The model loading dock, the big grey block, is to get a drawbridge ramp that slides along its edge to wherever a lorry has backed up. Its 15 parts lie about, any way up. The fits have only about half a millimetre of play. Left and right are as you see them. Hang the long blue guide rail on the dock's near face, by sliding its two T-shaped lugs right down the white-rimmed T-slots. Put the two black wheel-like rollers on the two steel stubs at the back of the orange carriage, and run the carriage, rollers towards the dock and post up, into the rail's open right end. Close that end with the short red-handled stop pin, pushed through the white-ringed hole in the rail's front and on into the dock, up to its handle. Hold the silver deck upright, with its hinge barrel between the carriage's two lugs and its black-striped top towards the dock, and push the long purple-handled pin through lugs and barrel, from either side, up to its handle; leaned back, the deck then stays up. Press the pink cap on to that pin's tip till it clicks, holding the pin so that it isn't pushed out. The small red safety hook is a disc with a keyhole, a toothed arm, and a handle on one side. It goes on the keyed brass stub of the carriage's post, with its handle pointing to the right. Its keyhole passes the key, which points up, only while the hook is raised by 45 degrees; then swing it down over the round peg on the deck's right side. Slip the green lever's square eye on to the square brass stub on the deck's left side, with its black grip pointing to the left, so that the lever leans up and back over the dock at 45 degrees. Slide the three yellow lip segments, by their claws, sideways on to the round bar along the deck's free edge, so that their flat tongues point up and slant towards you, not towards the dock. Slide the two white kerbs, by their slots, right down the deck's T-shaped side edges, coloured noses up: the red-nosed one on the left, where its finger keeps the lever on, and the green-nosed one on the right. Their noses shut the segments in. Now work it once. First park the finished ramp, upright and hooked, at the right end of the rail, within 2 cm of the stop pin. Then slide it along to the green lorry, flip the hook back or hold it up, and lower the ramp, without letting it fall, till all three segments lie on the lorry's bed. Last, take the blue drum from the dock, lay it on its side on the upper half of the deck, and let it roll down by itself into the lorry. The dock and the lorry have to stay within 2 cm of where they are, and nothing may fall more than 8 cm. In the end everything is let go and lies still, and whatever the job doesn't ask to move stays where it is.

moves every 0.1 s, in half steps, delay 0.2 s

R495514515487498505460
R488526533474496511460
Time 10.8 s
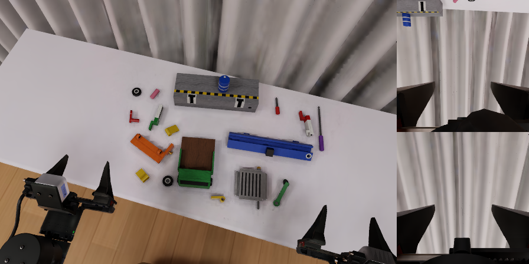C567 R573630266525503597403501525084 L446631292517510598401501517084

R483538552458494516461
R479540565451494519481
R475552576439492521492
R473562582433494523500
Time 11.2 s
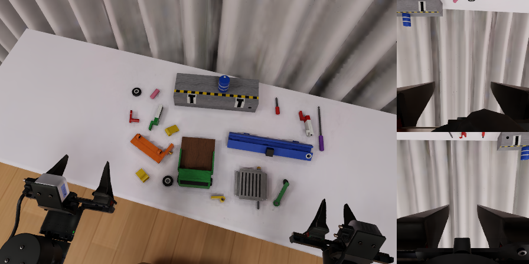C567 R570637273519528594402499520037 L446631292517510598401501517084

R468572581427494522500
R466578578424494520500
R467578573422494517500
R466580569419496515500
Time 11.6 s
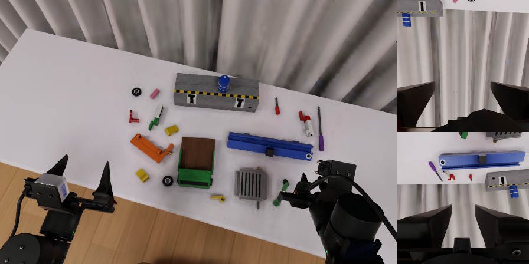C567 R565648289509568573402495518033 L446631292517510598401501517084

R467580565417496511500
R468580559416496509500
R472574546423498504500
R476568533429498503500
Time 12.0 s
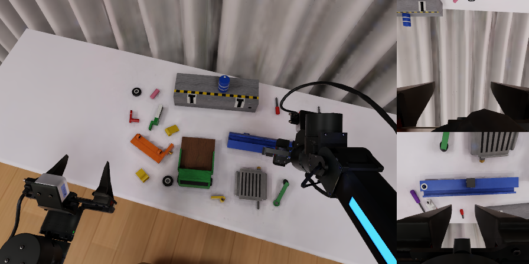C567 R558661307500594533402495517033 L446631292517510598401501517084

R485562509451500501500
R495562487471500499500
R501538482486500499500
R502518491
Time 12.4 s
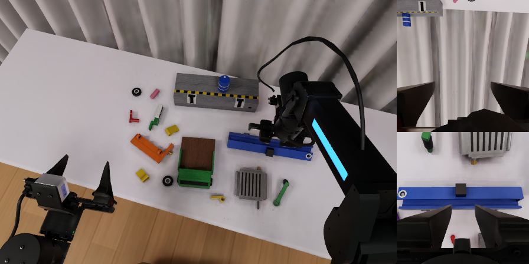C567 R554673315498600499401498516033 L446631292517510598401501517084

R503510495
R503510495
R503508495
R501508496
R503506495
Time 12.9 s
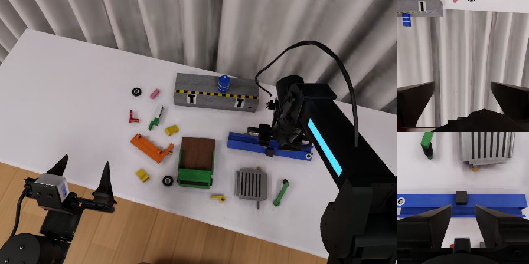C567 R554676314498600496401499516033 L446631292517510598401501517084

R502504498
R502502498
hold
hold
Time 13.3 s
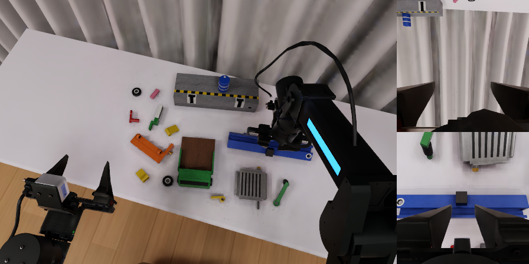C567 R554676314499600495401499516033 L446631292517510598401501517084

hold
R502510498
R502518498502502500500
R501524496
R502522498
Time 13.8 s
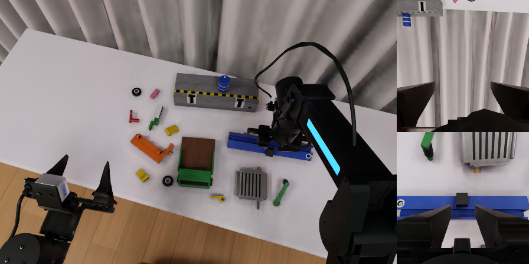C567 R554677313499600495401500516033 L446631292517510598401501517084

R500512500
R500512502
R500514502
R500516500
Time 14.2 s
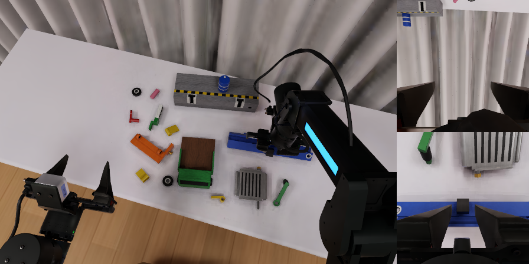C567 R554681312499600495401500517033 L446631292517510598401501517084

R500514500
R500512500
R500512500
R500512500
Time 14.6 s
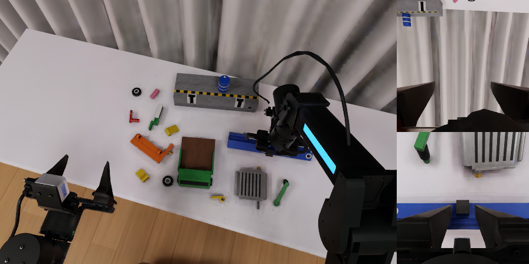C567 R554683312499600495401500517033 L446631292517510598401501517084

R500510500500500500467
R500506498500500500467
R500502498500500500481
R500502498500500502480
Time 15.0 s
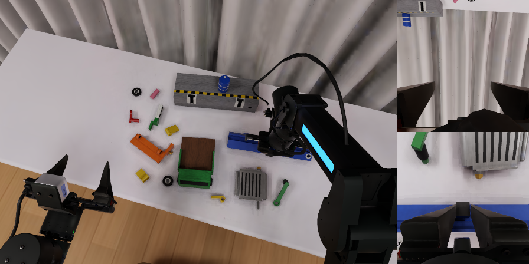C567 R554684312499600495401500517020 L446631292517510598401501517084

R500502498500500502480
hold
hold
hold
hold
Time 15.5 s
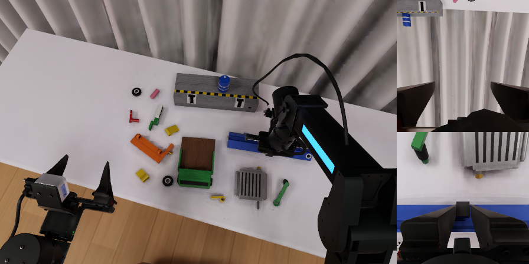C567 R554684312499600496401500517020 L446631292517510598401501517084

R502486500
R500470500
R495450505504500499490
R486432513509498496490
R471410528519496492490
R461400534523494490490
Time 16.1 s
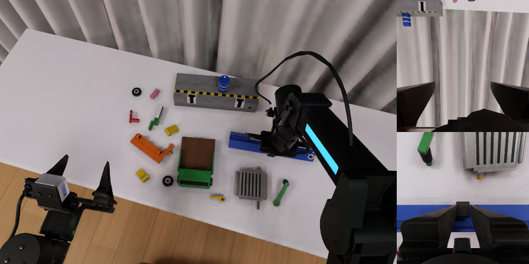C567 R555681312499600495402499517020 L446631292517510598401501517084

R443396545532492488490
R435398553538492487490
R421418569550494487490
R411434580557494487490
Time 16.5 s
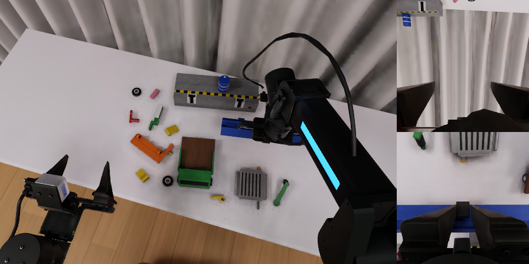C567 R547665317504600509401503513020 L446631292517510598401501517084

R404460585564496492490
R402476587566498496490
R412506585561500501490
R422528584558502504490
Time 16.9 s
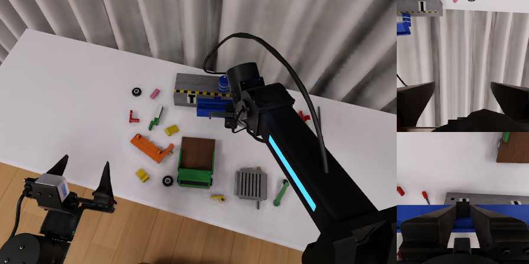C567 R529658329508592539400506508020 L446631292517510598401501517084

R443552564545504504490
R455554551537504503490
R473536542527504503490
R486526535519504503490
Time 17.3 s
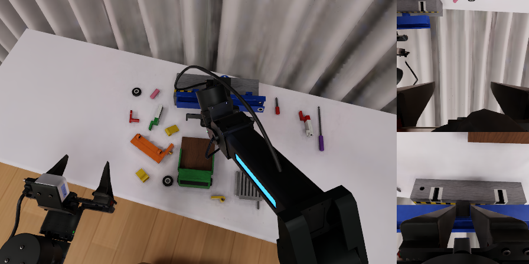C567 R516670339507579561400503507020 L446631292517510598401501517084

R495504525513504502490
R497488519511504502490
R497476517511504502490
R497476517511502502490
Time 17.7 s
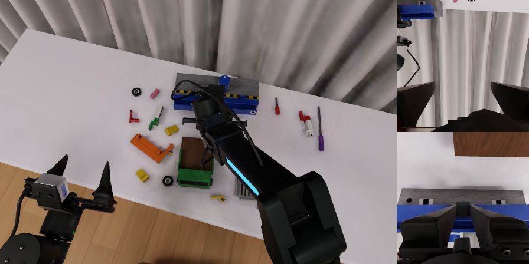C567 R514678341506575565400501508020 L446631292517510598401501517084

R497476515510502500490
R497476515510502500490
R496480511508502501490
R495484507
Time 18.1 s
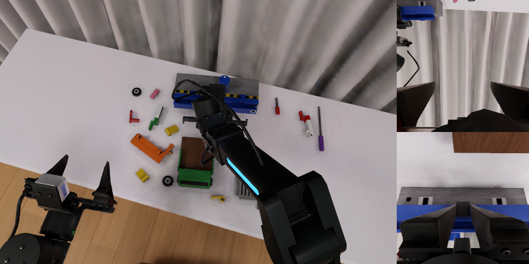C567 R515677342506574567400501508020 L446631292517510598401501517084

R495488505
R499492504
hold
hold
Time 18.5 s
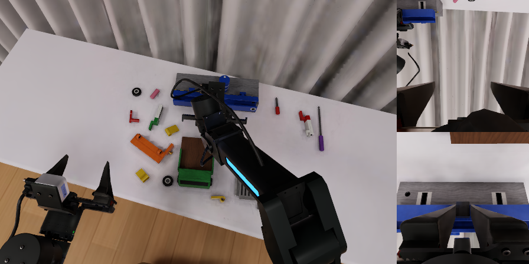C567 R514676343506572569400500509020 L446631292517510598401501517084

hold
R500506500
R498512502
R498514502498500500490
R500522500
R500526498494500501490
